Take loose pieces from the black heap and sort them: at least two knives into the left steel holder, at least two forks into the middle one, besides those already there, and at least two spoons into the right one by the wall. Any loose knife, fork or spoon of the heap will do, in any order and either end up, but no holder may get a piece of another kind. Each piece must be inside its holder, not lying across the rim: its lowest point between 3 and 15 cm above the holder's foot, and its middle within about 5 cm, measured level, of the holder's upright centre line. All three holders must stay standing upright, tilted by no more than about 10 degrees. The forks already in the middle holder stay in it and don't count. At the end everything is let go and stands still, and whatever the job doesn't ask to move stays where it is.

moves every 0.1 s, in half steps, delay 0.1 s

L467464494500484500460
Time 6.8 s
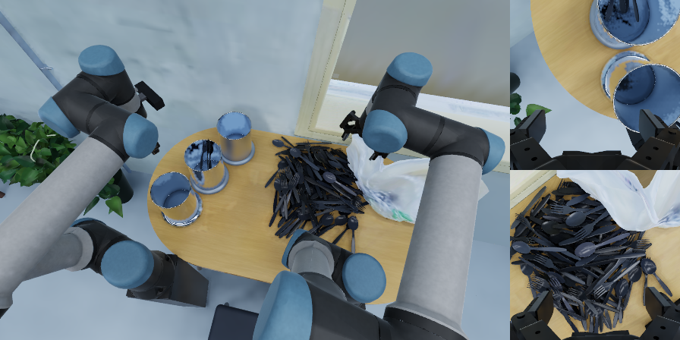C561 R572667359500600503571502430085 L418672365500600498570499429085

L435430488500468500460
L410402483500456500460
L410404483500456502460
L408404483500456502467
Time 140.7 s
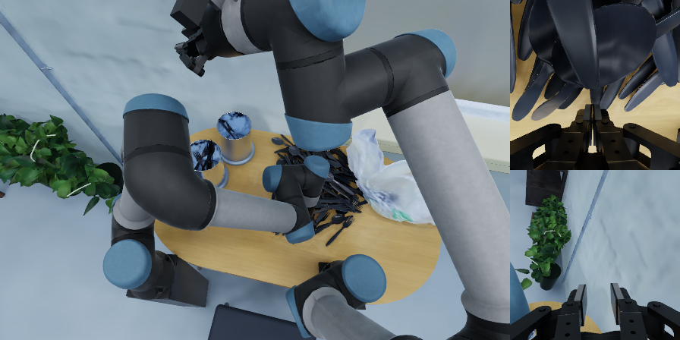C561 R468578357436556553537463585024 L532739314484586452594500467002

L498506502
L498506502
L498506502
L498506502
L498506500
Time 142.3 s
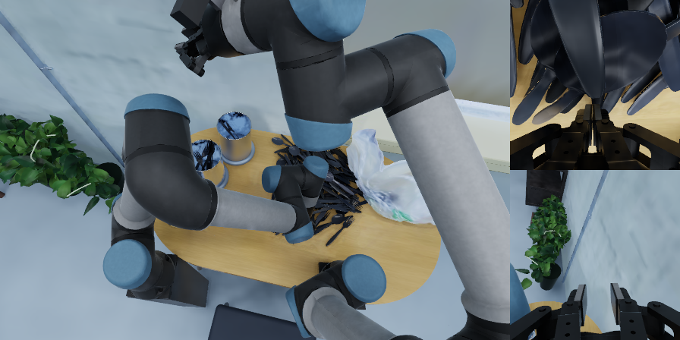C561 R468578357436556553537463585024 L531740314484586451595500467002

L500500500
L497488504
L504490511
L502490509
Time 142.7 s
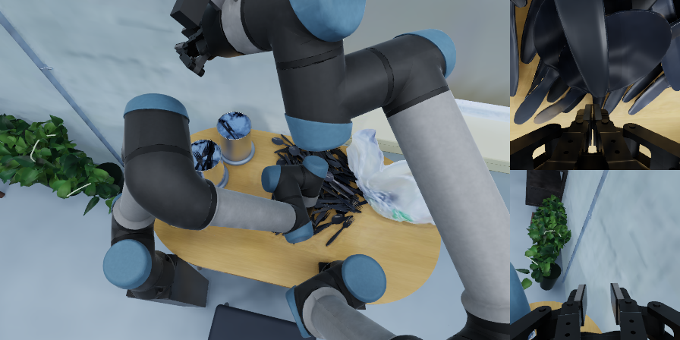C561 R468578357436556553537463585024 L531740314484586451595500467002

L505496507
L502496500
L502496500
L504496501
L506498499
L508498499
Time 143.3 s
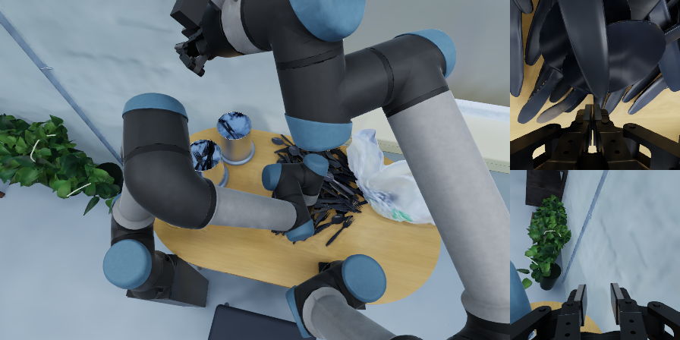C561 R468578357436556553537463585024 L531739315484586451595500467002

L506500499
L504502499
L503504496
L503504496
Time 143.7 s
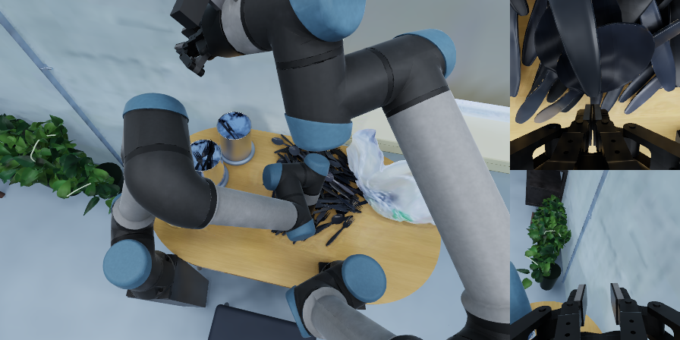C561 R468578357436556553537463585024 L532739315484586452595499467002

L503506496
L500506498
L500506498
L500504498
L501504496
L500502498
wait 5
L498502498500500502499
L499502496
L499502496
hold
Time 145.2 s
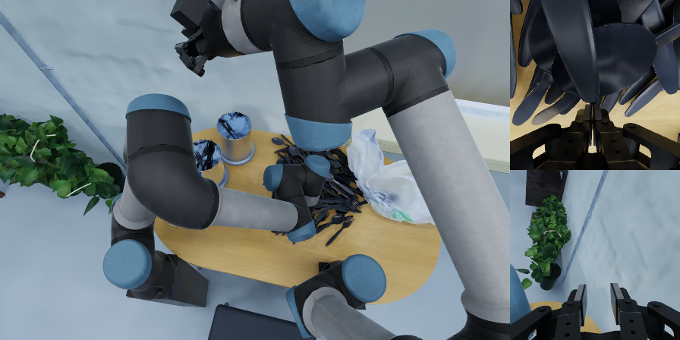C561 R468578357436556553537463585024 L532740315483586451595500467002

L500502498
hold
L498502500
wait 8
L500500500498500502499
L498500498
hold
L498500498
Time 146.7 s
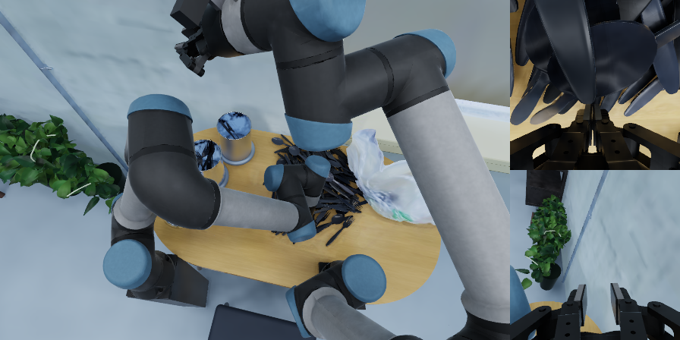C561 R468578357436556553537463585024 L532740314483585451595500467002

L498500498
L499500496498500502499
L497500495
L497500493
L497500493498500502499
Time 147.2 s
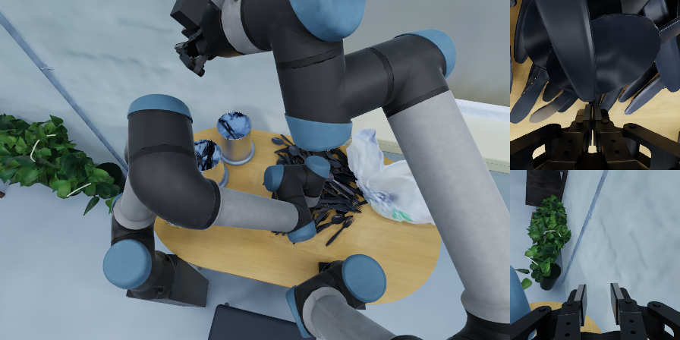C561 R468578357436556553537463585024 L532740313482585450595500467002

L495500493
L495500493496500501499
L495500493
L496500491496500501499
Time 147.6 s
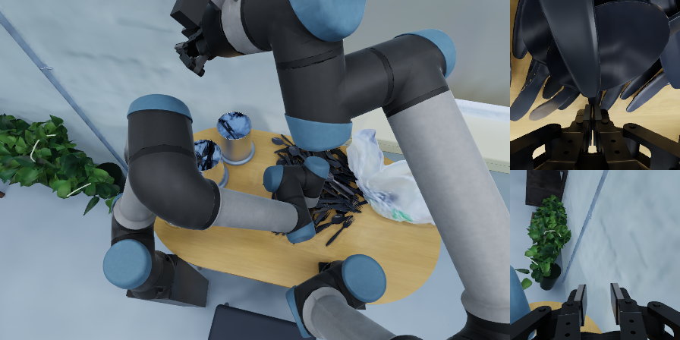C561 R468578357436556553537463585024 L531740312482584449595500468002

L496500491495500503499
L496500491495500503499
L496500491
L496500491496500501499
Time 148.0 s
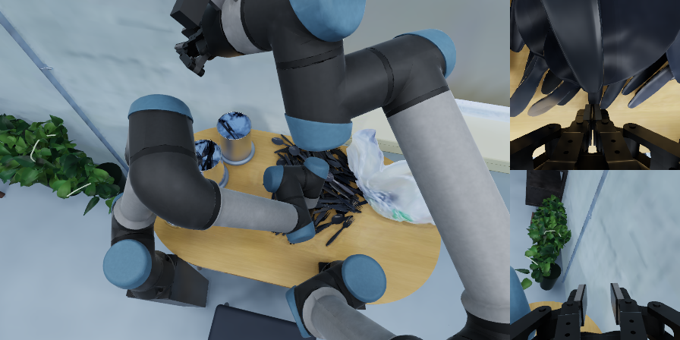C561 R468578357436556553537463585024 L530740311481582447595501468002

L496500489
L496500491493500503499
L496502491
L496500491
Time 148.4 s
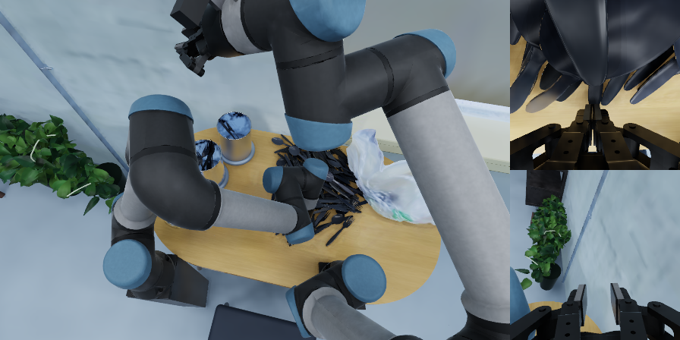C561 R468578357436556553537463585024 L530740309481581444595501468002

L496500491496500501499
L496500491
L496500491493500503499
L496500491
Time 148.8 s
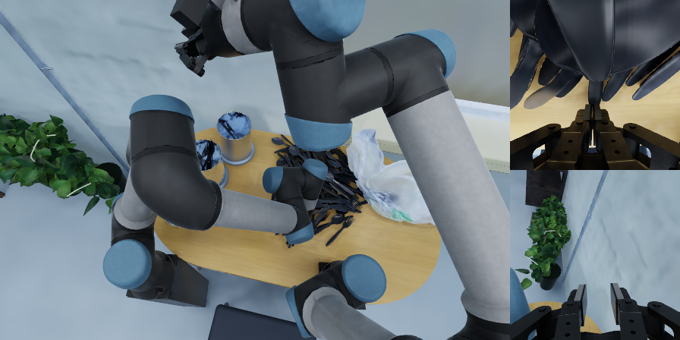C561 R468578357436556553537463585024 L529740308480579442595500468002

L496500491
L496500491496500501499
L498500491
L497500493
